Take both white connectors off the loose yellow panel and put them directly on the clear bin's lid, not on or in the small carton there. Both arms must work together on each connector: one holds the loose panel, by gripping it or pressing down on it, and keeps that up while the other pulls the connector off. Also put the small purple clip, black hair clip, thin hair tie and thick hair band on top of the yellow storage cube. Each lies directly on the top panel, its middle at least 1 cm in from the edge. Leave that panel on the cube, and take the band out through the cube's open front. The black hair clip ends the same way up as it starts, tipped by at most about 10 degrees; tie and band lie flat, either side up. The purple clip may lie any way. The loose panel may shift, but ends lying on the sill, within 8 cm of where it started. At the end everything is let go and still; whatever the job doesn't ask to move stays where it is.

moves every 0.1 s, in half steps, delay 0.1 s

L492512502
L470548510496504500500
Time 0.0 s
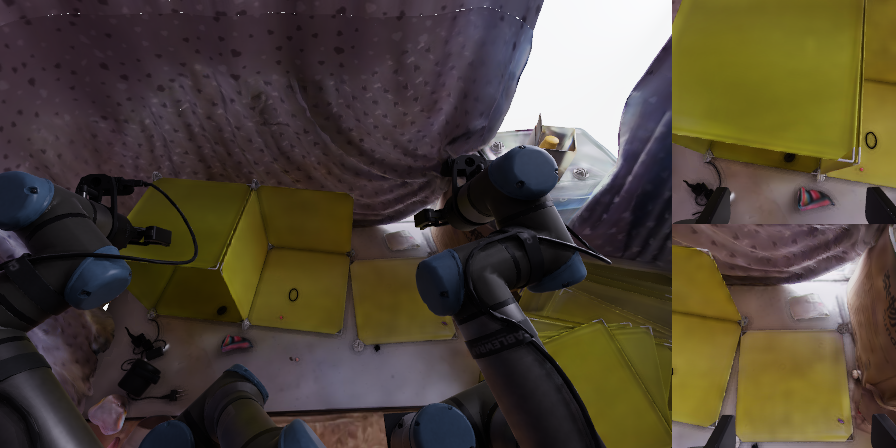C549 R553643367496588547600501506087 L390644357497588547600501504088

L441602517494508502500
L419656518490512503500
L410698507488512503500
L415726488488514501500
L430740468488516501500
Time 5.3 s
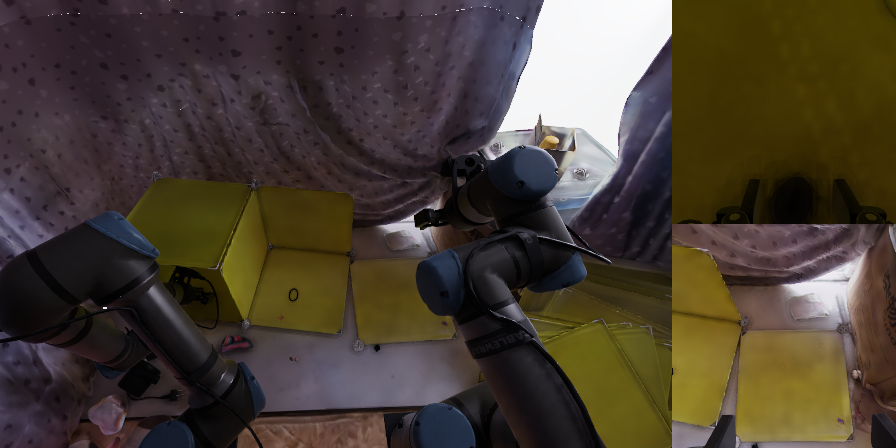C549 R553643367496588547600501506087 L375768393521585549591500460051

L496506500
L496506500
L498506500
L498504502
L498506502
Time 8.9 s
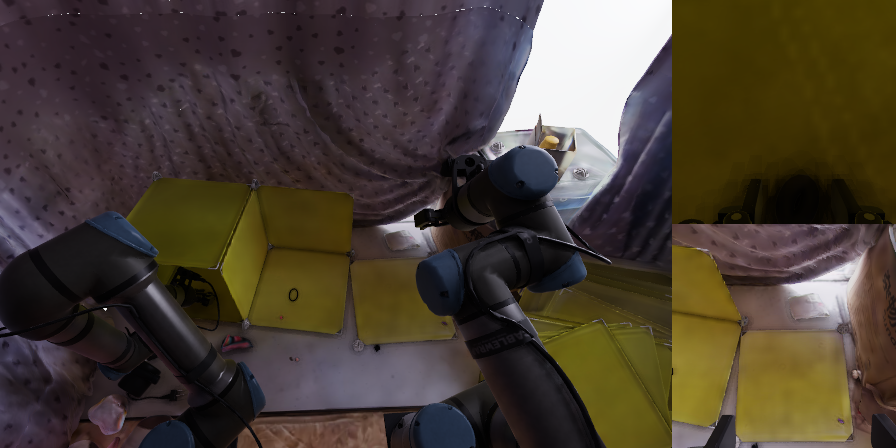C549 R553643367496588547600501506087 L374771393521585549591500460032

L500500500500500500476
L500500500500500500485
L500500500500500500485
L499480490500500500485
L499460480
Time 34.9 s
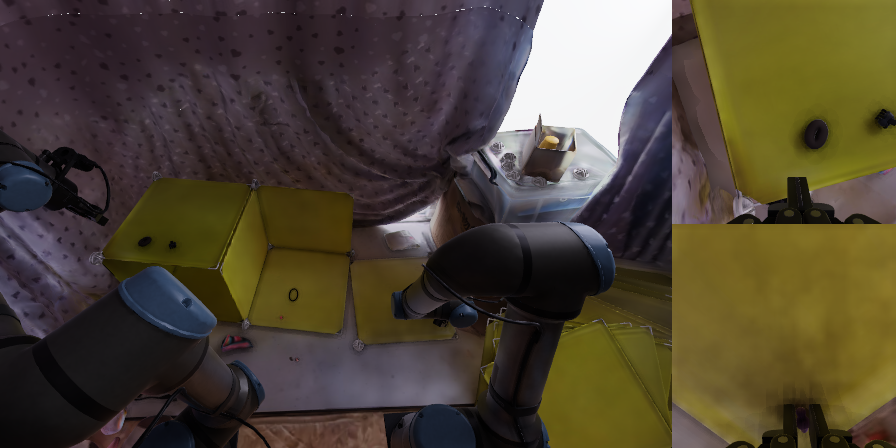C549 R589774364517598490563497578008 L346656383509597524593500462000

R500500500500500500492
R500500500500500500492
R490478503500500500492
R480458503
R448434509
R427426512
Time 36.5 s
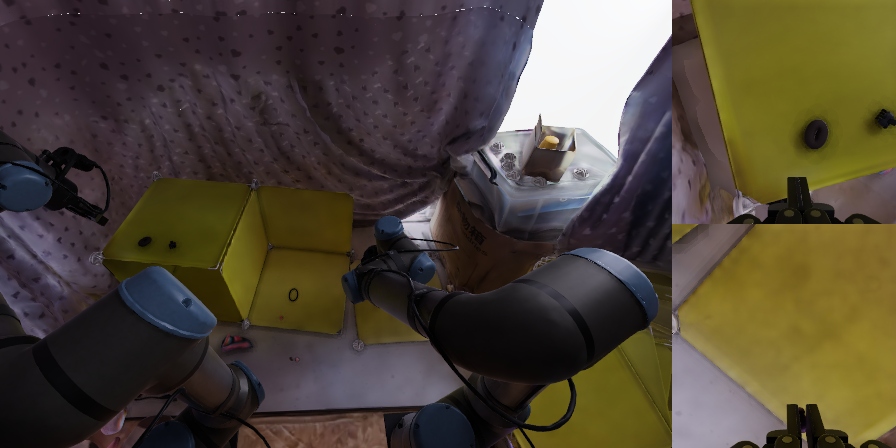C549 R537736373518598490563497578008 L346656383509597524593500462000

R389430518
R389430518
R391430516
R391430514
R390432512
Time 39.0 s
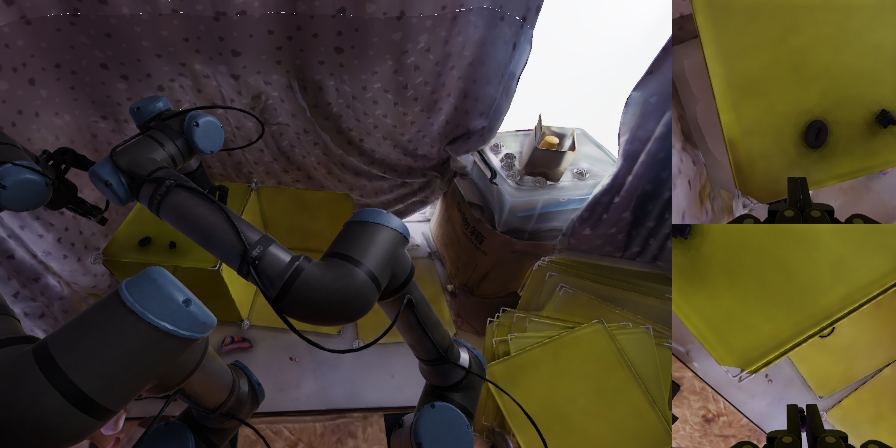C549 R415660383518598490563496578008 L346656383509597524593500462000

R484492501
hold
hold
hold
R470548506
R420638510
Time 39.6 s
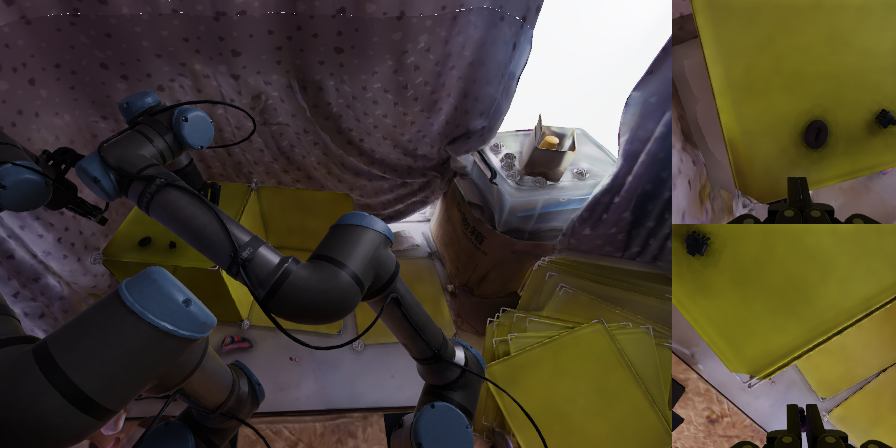C549 R412660383517598490563497578008 L346656383509597524593500462000

R402676509
R438620503
R482538501
hold
hold
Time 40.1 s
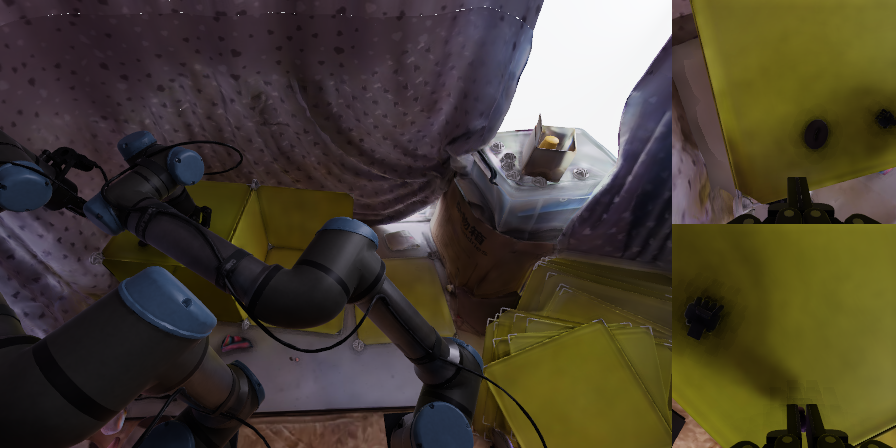C549 R400682384517598490563497578008 L346656383509597524593500462000

hold
R500502500500500500519
R500500500500500500519
R500500500500500500519
R500496500500500500507
R500478500
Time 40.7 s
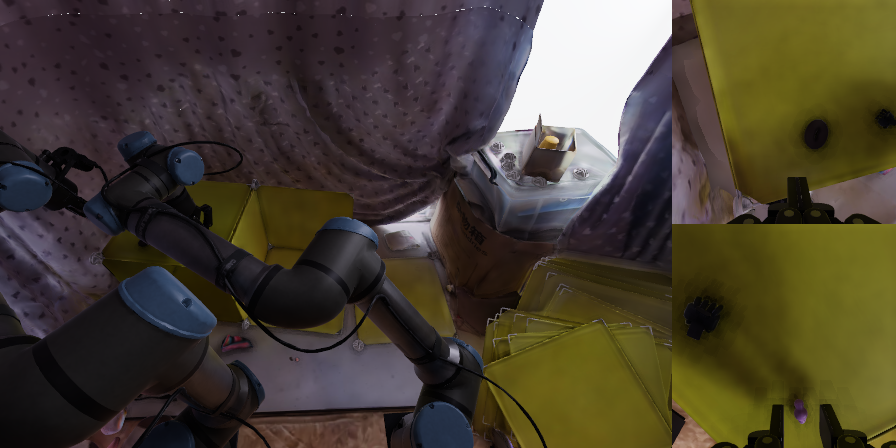C549 R400682384518598490563497578027 L346656383509597524593500462000

R500458500
R526438499502512502500
R552432495502524504500
R578434492504534506524
R580436492506536508524
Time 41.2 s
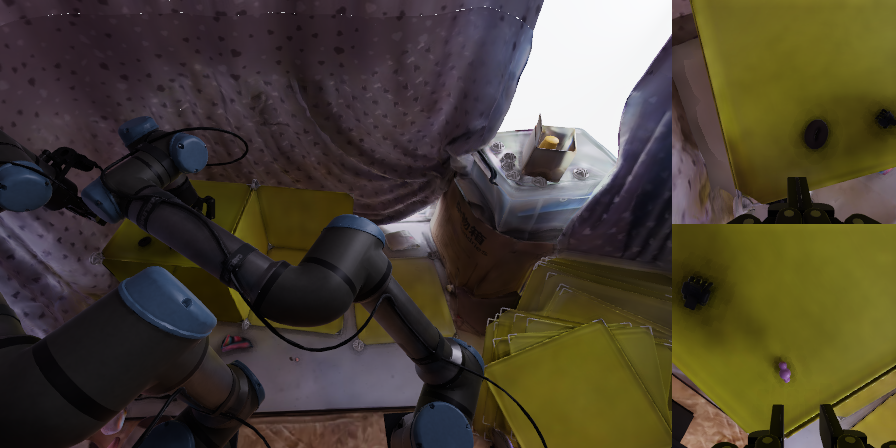C549 R407670384515598489572497570027 L346656383509597524593500462000

R570454492506530506523
R556462493504524506510
R528480497502512504500
R512490499500506502500
hold
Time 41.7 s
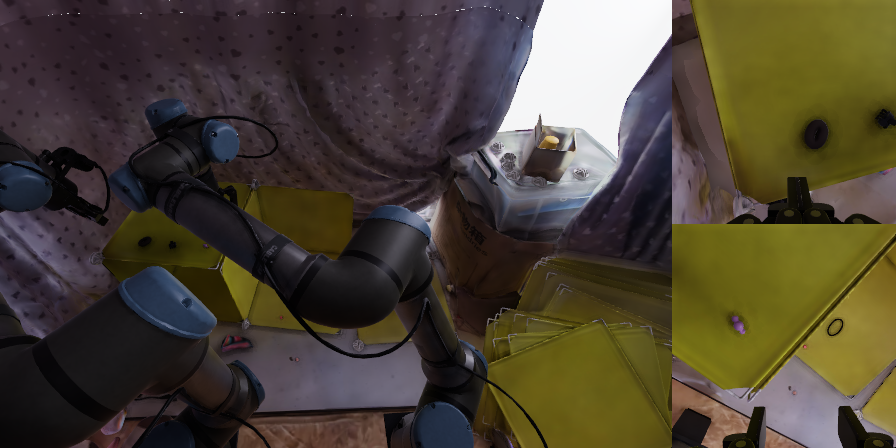C549 R418663383510599490582498557051 L346656383509597524593500462000

hold
hold
hold
R508506504
R525526513500508500500
R549552523500514500500
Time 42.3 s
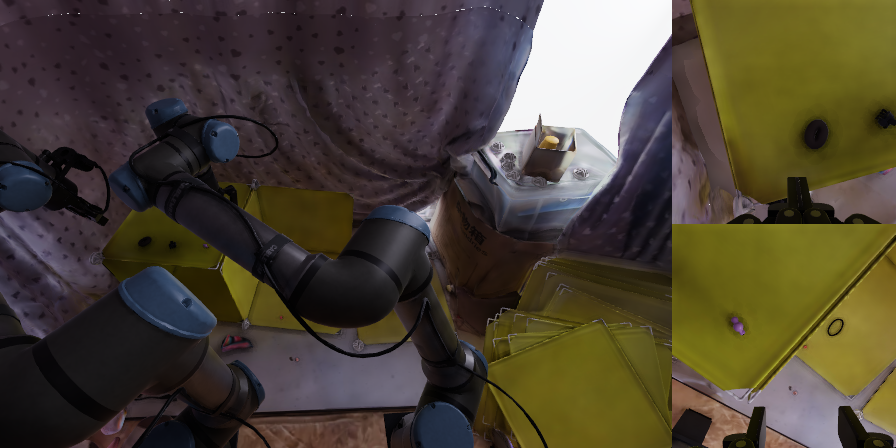C549 R419665383510599490582498557051 L346656383509597524593500462000

R574576530498524500500
R596594529498526500500
R611606522498528500500
R617606512498528500500
R610596502498526502500
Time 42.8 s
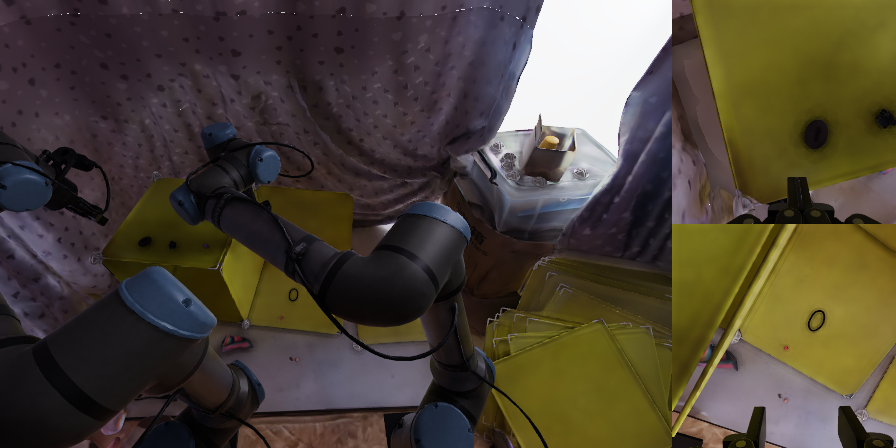C549 R440687389508599487592498539051 L346656383509597524593500462000

R592576495498520502500
R562550495500512500500
R528520497
R508504500
hold
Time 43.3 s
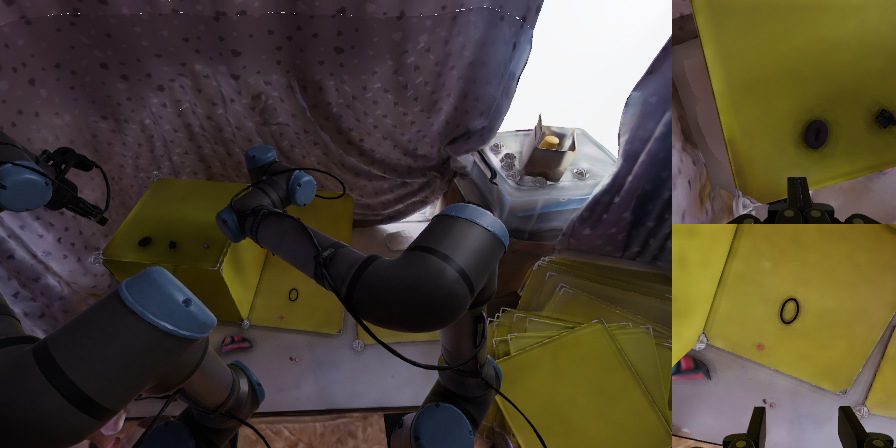C549 R453697388506599485595498530051 L346656383509597524593500462000

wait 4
R498510504500502502500
R491538511502504502500
R483582519504510502500
R477626523506514500500
R477658525508516500500
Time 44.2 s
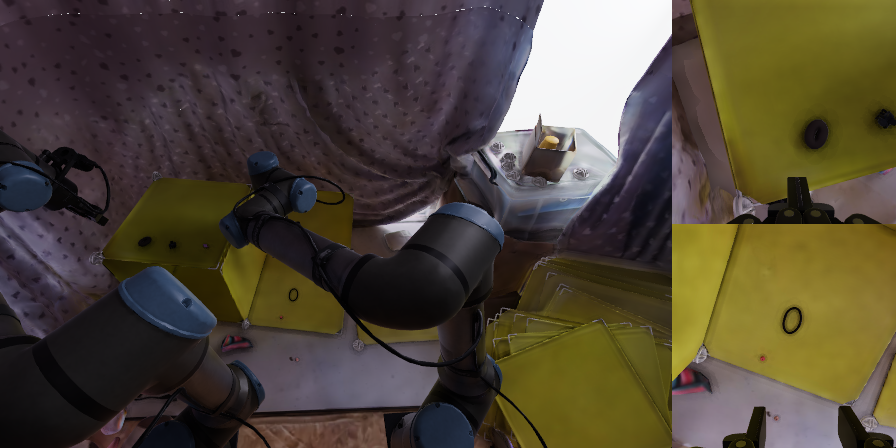C549 R451709392504599488597499525051 L346656383509597524593500462000

R481676523510518499500
R491686516512520501500
R500684508510522501500
R510674497510520503500
R516654491508518502500
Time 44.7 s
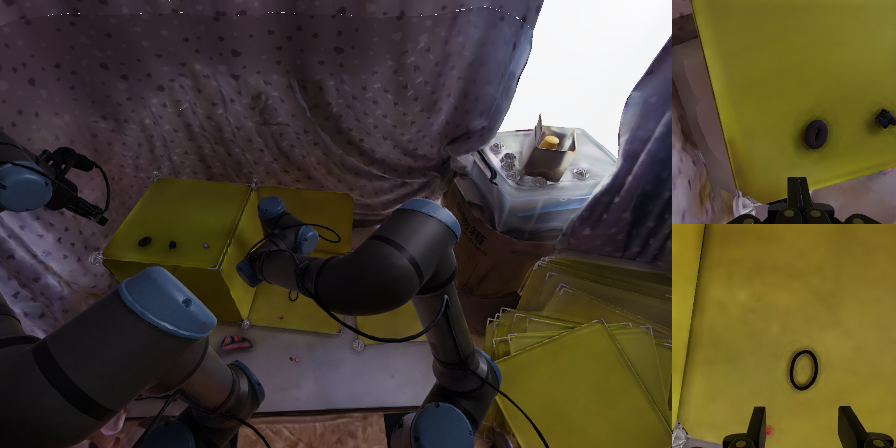C549 R449749395501600496600499509051 L346656383509597524593500462000

R521628487508516502500
R519596487506512502500
R513562489504508502500
R506528494
R500510498
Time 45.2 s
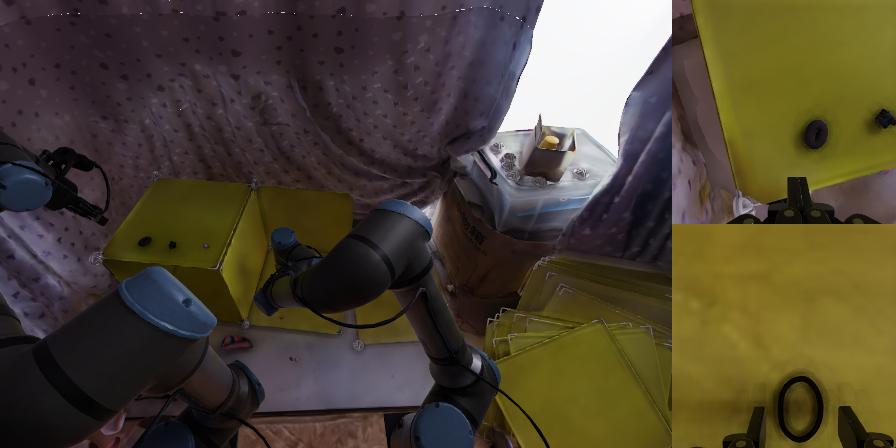C549 R452769393500600501600500500051 L346656383509597524593500462000

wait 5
R500504500
R500508498
R500510498
R498508498
R500508498
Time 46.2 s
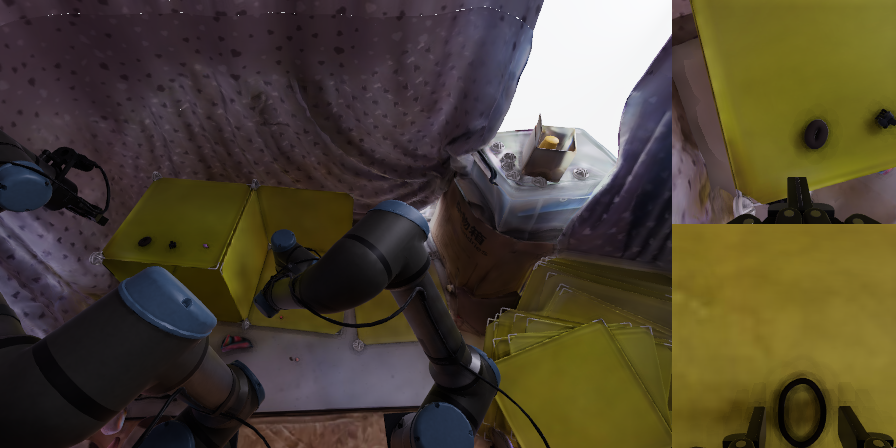C549 R452770393500600500600500500051 L346656383509597524593500462000

R500506500
R500506500
R500506500
R500506500
R500506500
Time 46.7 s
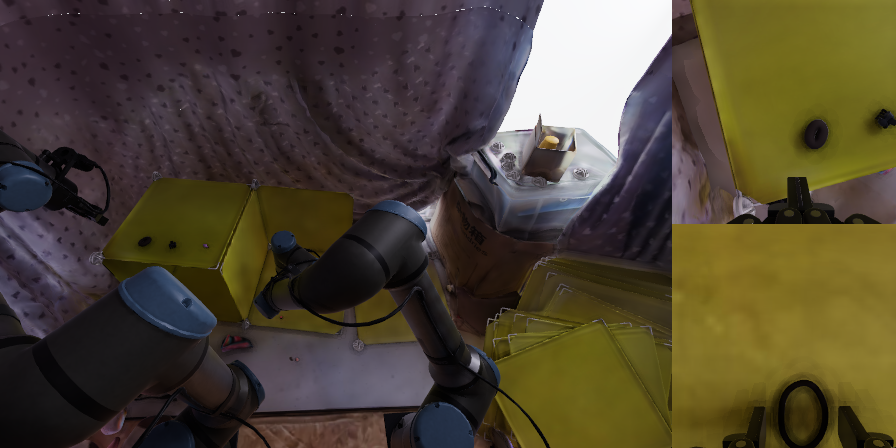C549 R452772393500600500600500500051 L346656383509597524593500462000

R500504500
R500506500
R500504500
R500506500
R500504500
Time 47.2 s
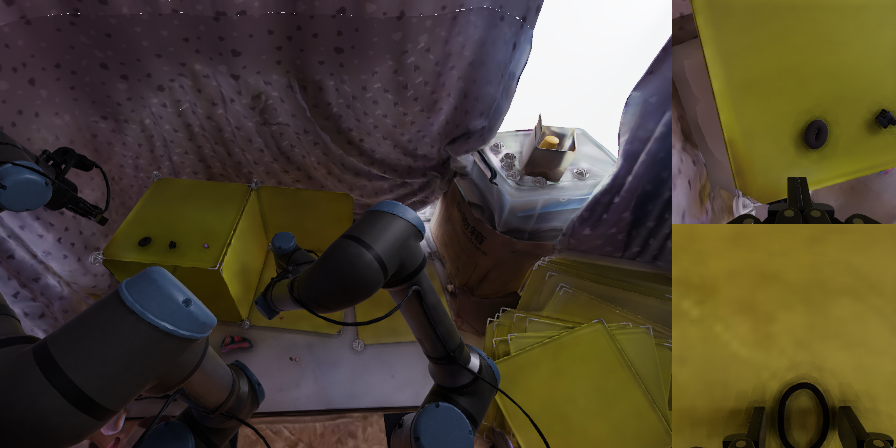C549 R452773393500600500600500500051 L346656383509597524593500462000

R500504500
R500502500
R500504498
hold
hold
hold
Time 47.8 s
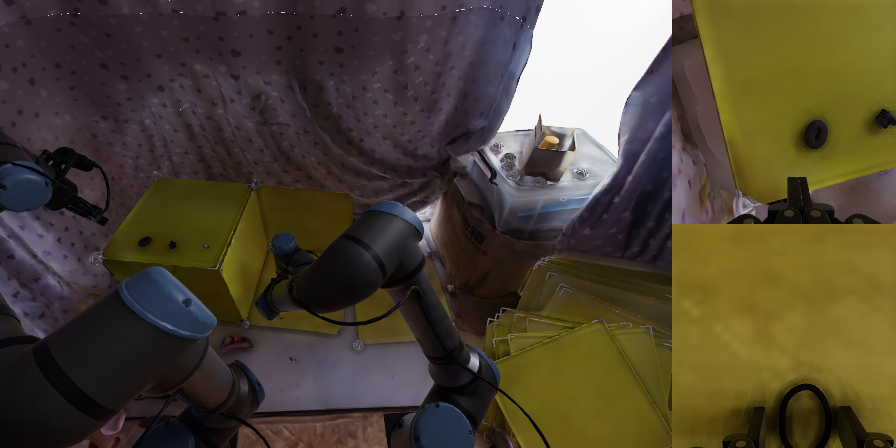C549 R452773393500600501600500500051 L346656383509597524593500462000

hold
hold
hold
hold
R500502500
hold
R500502500
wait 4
R500498500
R500494500
R500494500
R500494502
R498496502500498500466
R498496502500498500466
R498496502500500500467
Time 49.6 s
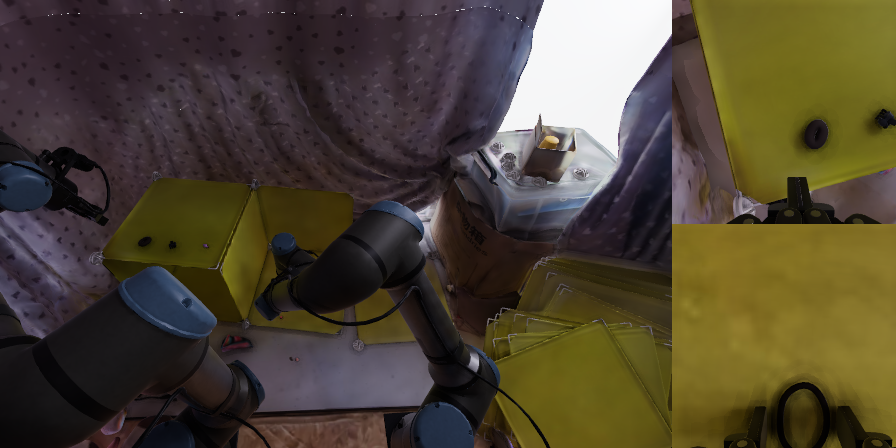C549 R452773393500600500600500501033 L346656383509597524593500462000

R502494500500500500484
R500496500500500500486
R500496500500500500486
R500496500500500500486
R498496502
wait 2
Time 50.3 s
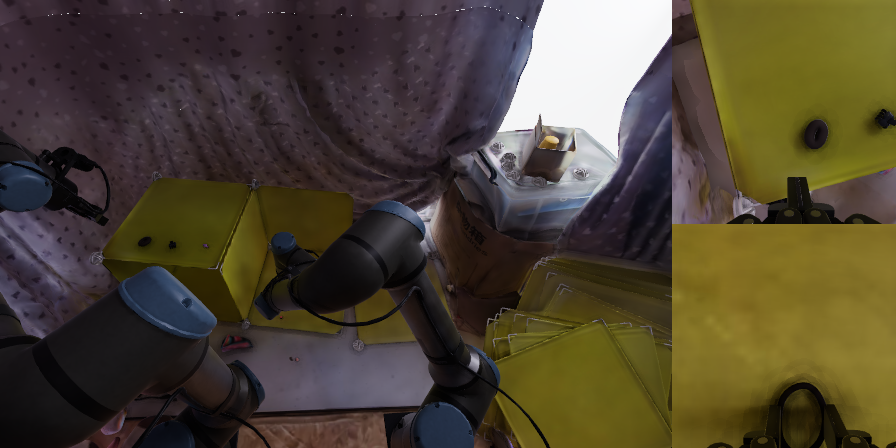C549 R452772392500600500600500501031 L346656383509597524593500462000

R500476508
R501454516
R501414520
R501394518
R499372512
R498370508
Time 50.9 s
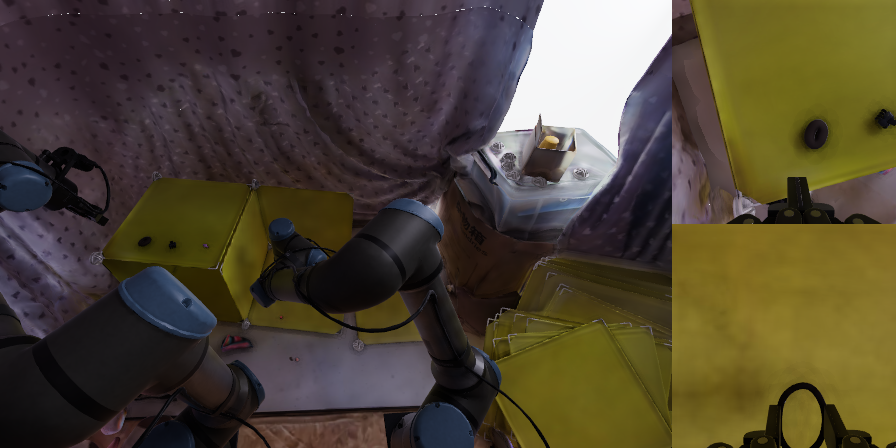C549 R452754396500600500600500501031 L346656383509597524593500462000

R498368504
R496368504
R490368507
R482368509
R472372509
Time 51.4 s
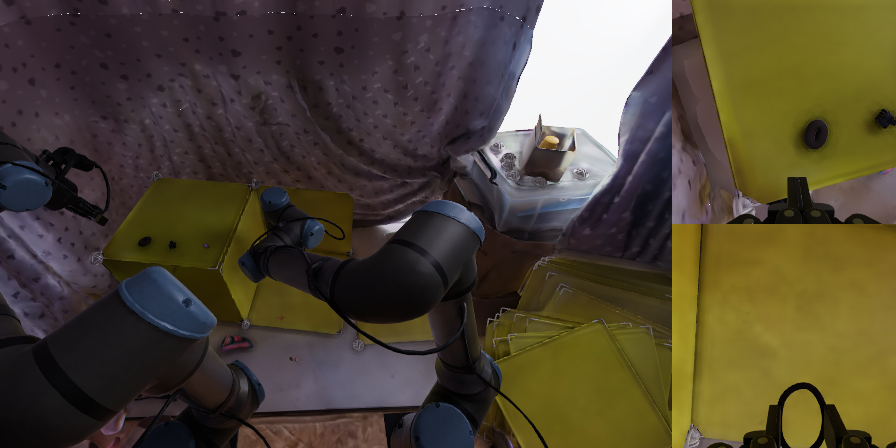C549 R451724397500600500600500501031 L346656383509597524593500462000

R466374510
R459376512
R455376514
R451378515
R451382513
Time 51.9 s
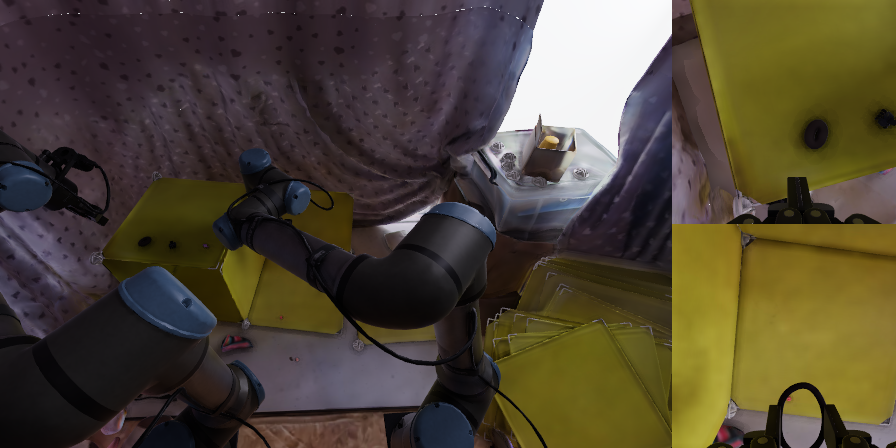C549 R442695400500600500600500501031 L346656383509597524593500462000

R439390513
R427394516
R411412517
R405426517500502500490
R415450514
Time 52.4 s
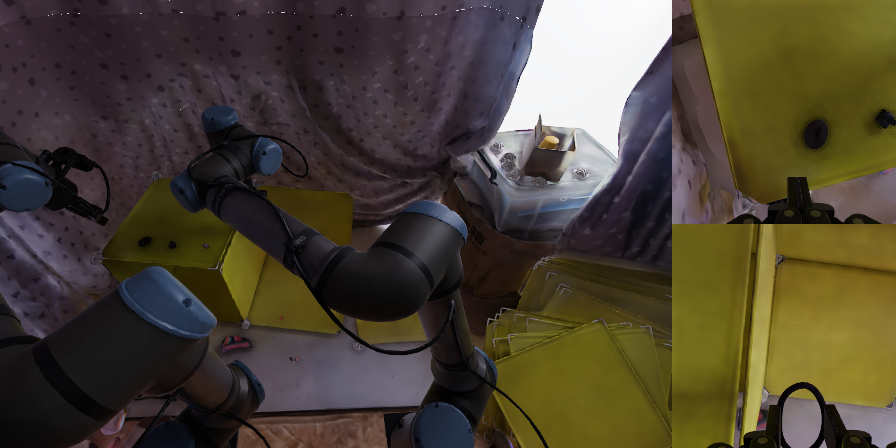C549 R425672403500600500600500501031 L346656383509597524593500462000

R433462512
R464484506
R484494503
R500506500
R500504500
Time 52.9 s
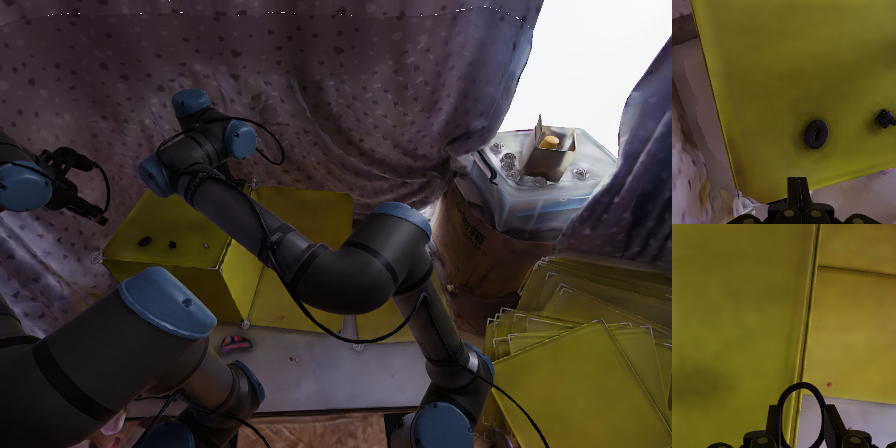C549 R416667404500600501600500500031 L346656383509597524593500462000

R500504500
hold
hold
R468534506
R409598517
R387624518
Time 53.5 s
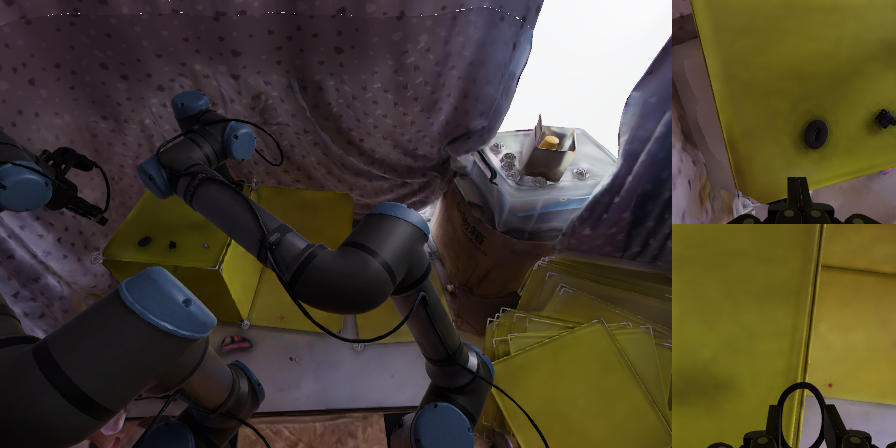C549 R411673406500600500600500500031 L346656383509597524593500462000

R424584510
R478524501
hold
hold
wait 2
R500500500500500500516
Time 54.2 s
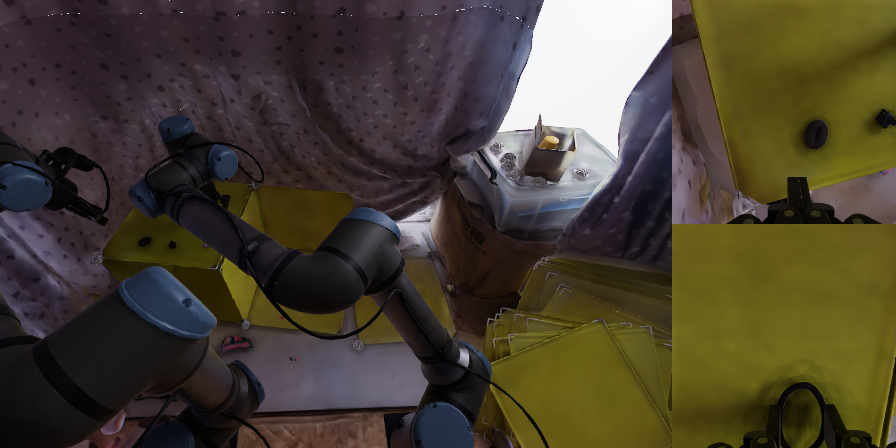C549 R402684407500600500600500500031 L346656383509597524593500462000

R500500500500500500516
R500498500500500500516
R500498500500500500507
R500474500
R502454500
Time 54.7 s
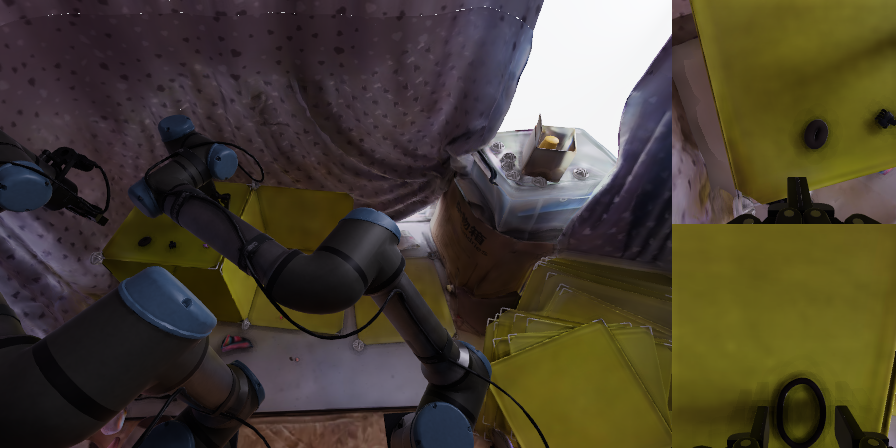C549 R402682407500600500600500500047 L346656383509597524593500462000

R528434493506512500500
R555436483512524499500
R565446481514528499508
R553456485514524499508
R528478493508514498508
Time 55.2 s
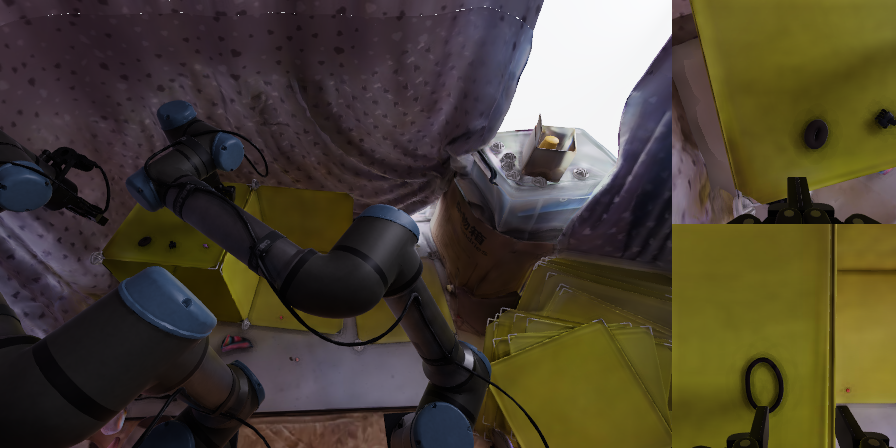C549 R411670404501600508599500486055 L346656383509597524593500462000

R512490495504506500500
hold
hold
hold
R502496500
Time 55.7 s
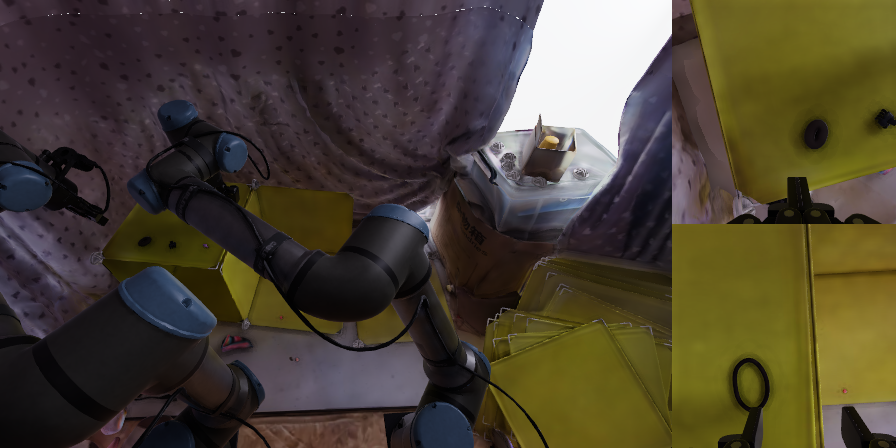C549 R412669404502600509599500483055 L346656383509597524593500462000

hold
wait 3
R504502502
R518506501500502498500
R536514502502506498500
R556522501504510498500
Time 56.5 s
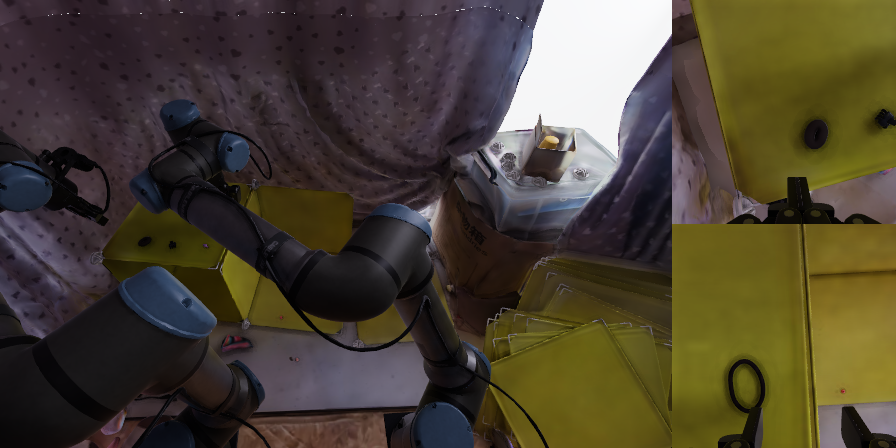C549 R415669404503600509598499482055 L346656383509597524593500462000

R576530500504514500500
R596538497504516498500
R612546492506518498500
R625554483506518498500
R637562475506520498500
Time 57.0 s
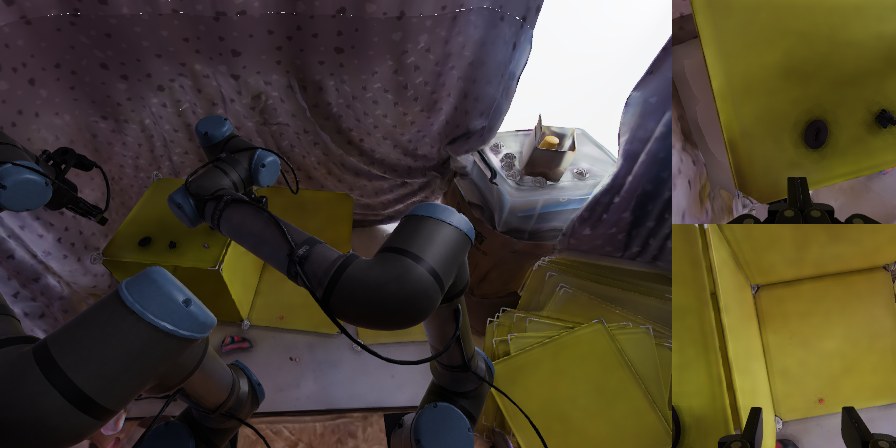C549 R437679402505599513595499470055 L346656383509597524593500462000

R644568466506520498500
R650574458508520498500
R654576452508520498500
R651578446508520498500
R643576444506518498500
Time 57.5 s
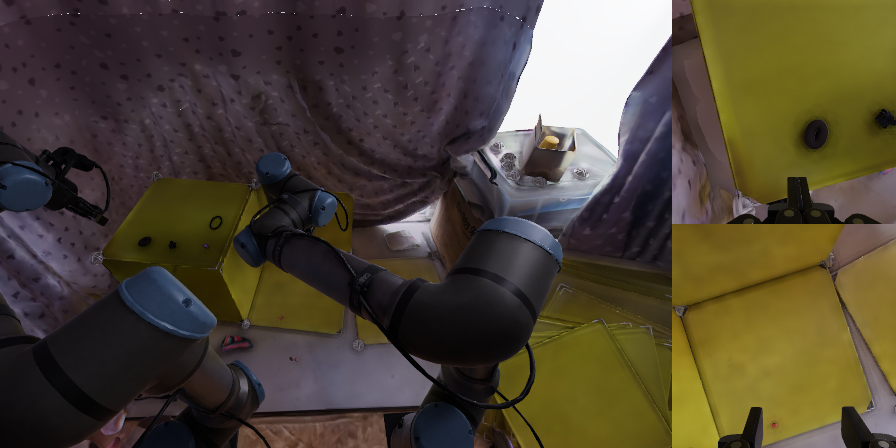C549 R471695393509598517590499455055 L346656383509597524593500462000

R631572443506516498500
R617566446504514498500
R598556453504512498500
R574542464504510500500
R545526478502506500500
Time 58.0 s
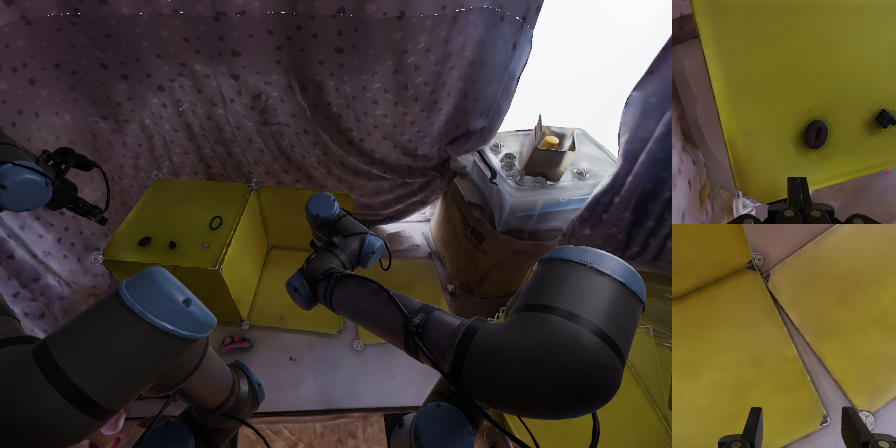C549 R496709381512597519584500446055 L346656383509597524593500462000

R520512491
R504504498
hold
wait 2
R498512498
R491542490502502498500
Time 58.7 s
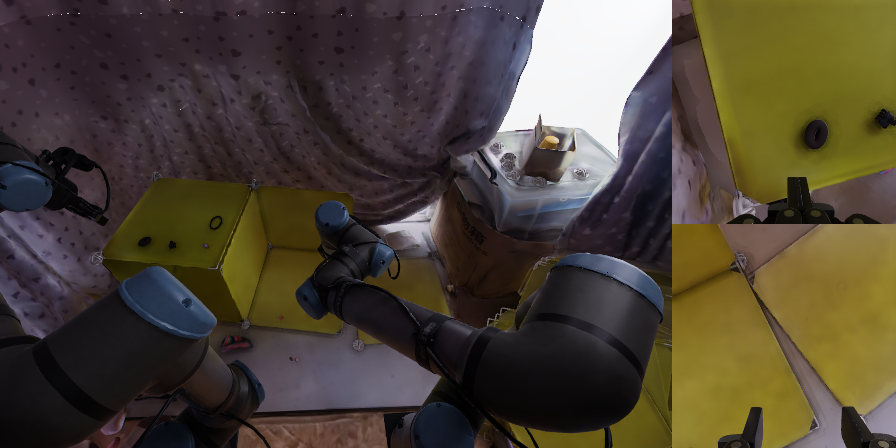C549 R499711380512597519584500445055 L346656383509597524593500462000

R485586477502506498500
R484628459502508496500
R491654442502510496500
R504664426504510494500
R522660415506510494500
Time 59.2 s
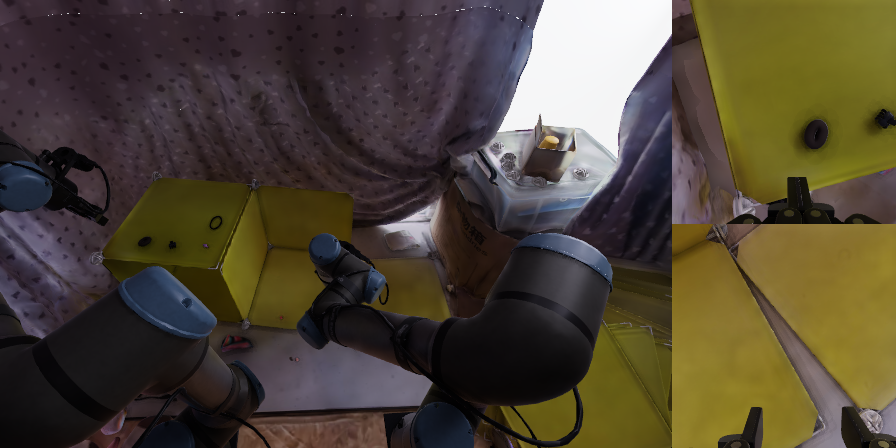C549 R496738370516597520580499440055 L346656383509597524593500462000

R539646408506510496500
R553624411506510496500
R562598417506510496500
R560572431506508496500
R551546447506506498500
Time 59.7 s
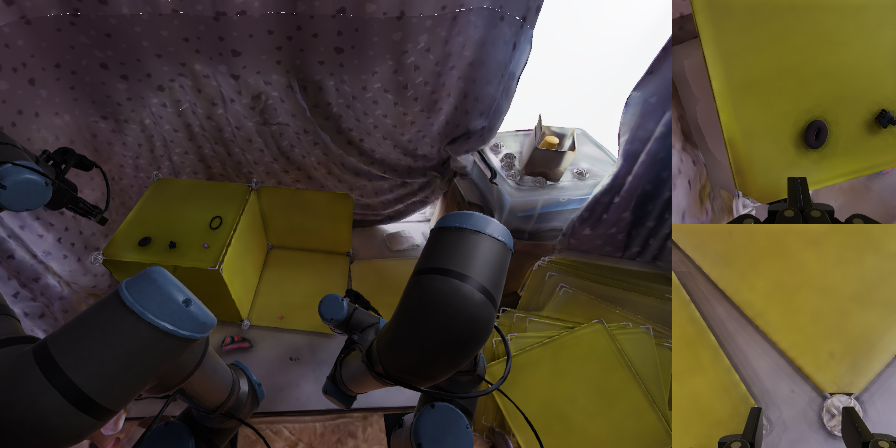C549 R508765351521595523575499434055 L346656383509597524593500462000

R534526468
R515510487
R504504498
hold
hold
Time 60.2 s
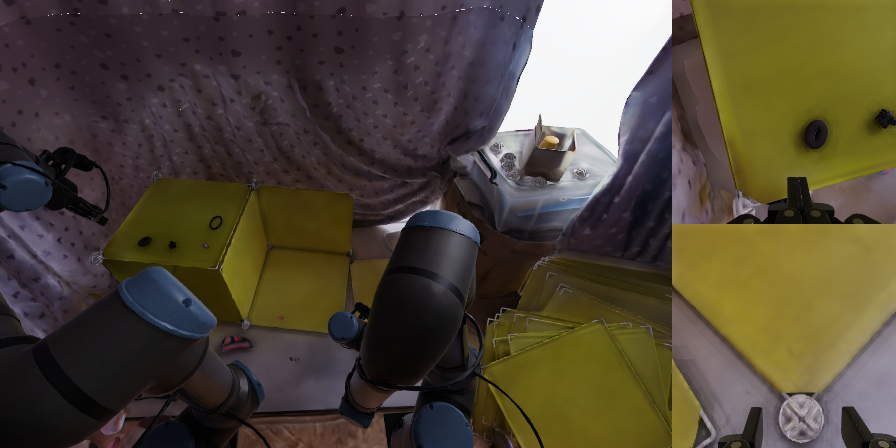C549 R512768347522595524575500433055 L346656383509597524593500463000

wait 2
L510504505
L537510518498502498500
L578522536494504496500
L621532552488506497500
L657544558486506499500
L689550556484506501500
L711554547484506503500
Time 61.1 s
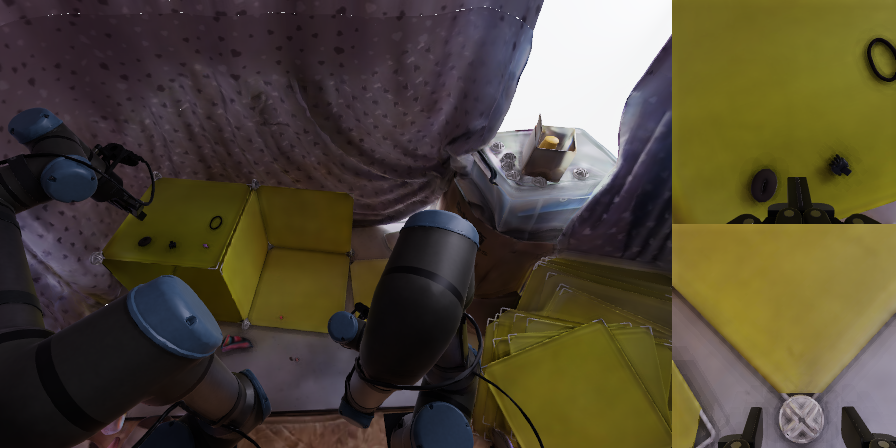C549 R512768347522595524575500433055 L374663394511598516591496459000

L724556532482506505500
L727556514484508507500
L724554496486508509500
L709550481491508511500
L687544470493506510500
